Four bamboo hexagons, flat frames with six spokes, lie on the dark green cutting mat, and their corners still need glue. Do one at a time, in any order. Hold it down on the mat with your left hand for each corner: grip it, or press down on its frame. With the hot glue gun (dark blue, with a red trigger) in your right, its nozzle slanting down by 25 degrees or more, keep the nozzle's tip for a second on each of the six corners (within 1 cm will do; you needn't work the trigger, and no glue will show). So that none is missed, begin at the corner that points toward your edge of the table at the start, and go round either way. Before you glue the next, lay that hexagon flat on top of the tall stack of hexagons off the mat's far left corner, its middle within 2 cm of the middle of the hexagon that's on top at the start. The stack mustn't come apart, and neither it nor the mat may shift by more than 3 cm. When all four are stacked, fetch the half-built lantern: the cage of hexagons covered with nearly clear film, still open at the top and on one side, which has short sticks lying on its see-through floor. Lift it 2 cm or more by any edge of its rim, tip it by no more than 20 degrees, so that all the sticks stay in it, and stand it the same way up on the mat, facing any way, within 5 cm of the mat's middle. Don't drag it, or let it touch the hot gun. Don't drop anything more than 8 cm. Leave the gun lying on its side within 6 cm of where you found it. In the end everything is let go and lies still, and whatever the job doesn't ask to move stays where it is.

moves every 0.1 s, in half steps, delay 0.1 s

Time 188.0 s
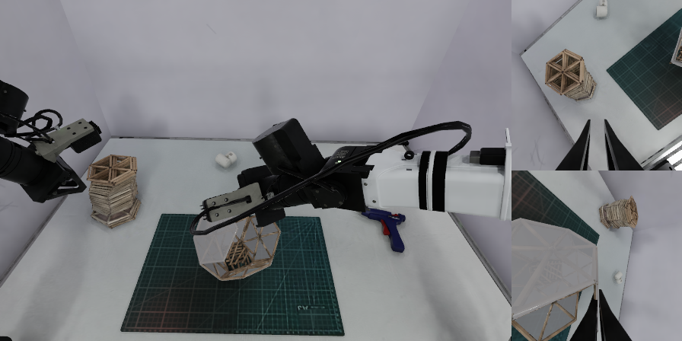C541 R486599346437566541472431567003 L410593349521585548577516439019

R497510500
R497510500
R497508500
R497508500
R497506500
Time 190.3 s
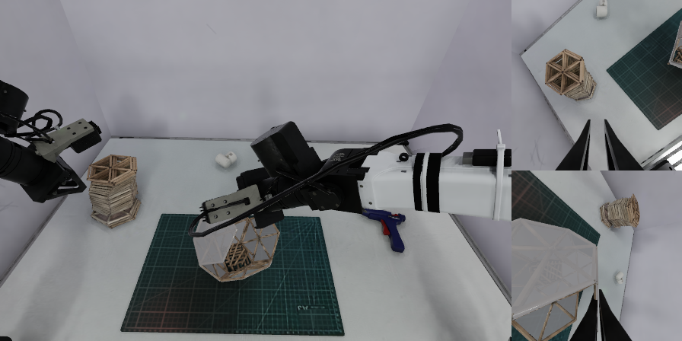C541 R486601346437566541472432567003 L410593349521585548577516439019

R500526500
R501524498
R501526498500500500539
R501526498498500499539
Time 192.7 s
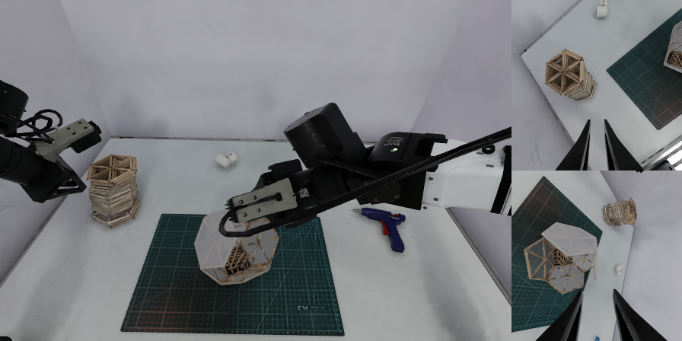C541 R498589338439568540470433568040 L410593349521585548577516439019

R503466497503500505500
R501482498
hold
R500510500
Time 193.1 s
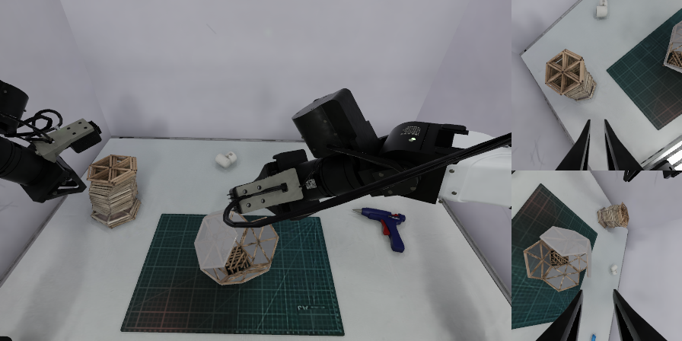C541 R499584338437566541472431567040 L410593349521585548577516439019

R498510499
R497508500
R499510502
R499508502
R499508502
R497508500
R499508502
R499508502
R499508502
R499508502
R498508499
R498508499
R500506500
R500506503
R502504501
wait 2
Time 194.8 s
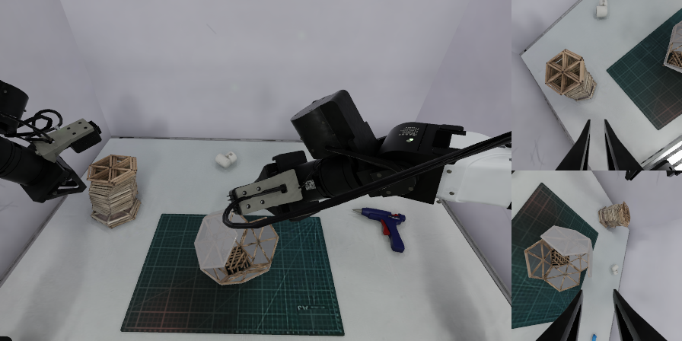C541 R499584338437566541472432567040 L410593349521585548577516439019

hold
hold
hold
hold
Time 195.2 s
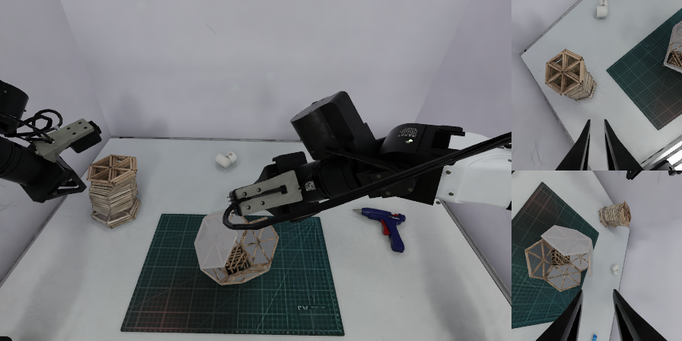C541 R499585338437566541472432567040 L410593349521585548577516439019

hold
hold
hold
hold
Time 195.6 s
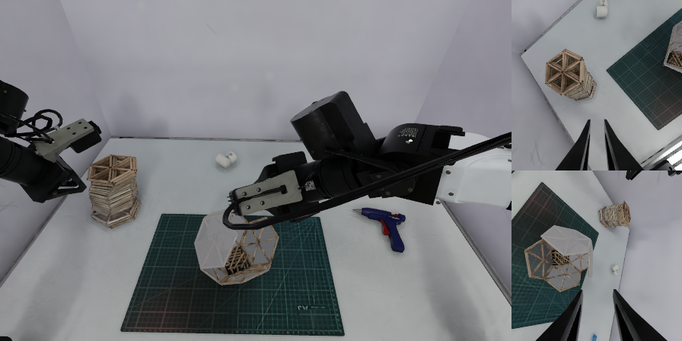C541 R499585338437566541472432567040 L410593349521585548577516439019

hold
hold
hold
hold
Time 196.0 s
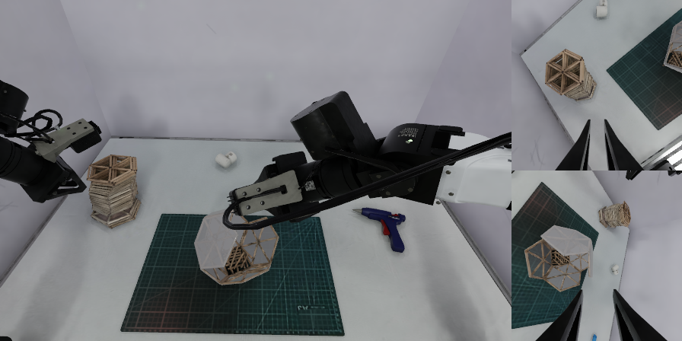C541 R499585338437566541472432567040 L410593349521585548577516439019

hold
hold
hold
hold
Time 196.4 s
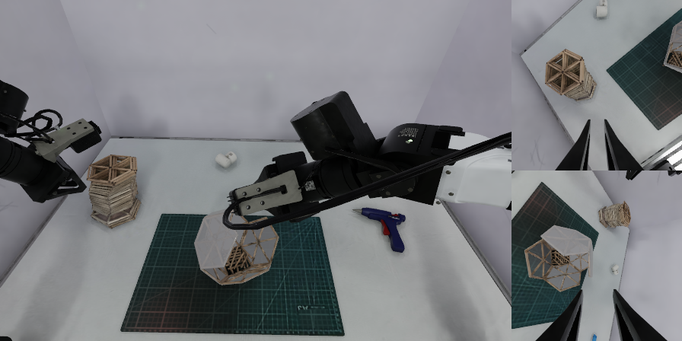C541 R499585338437566541472432567040 L410593349521585548577516439019

done
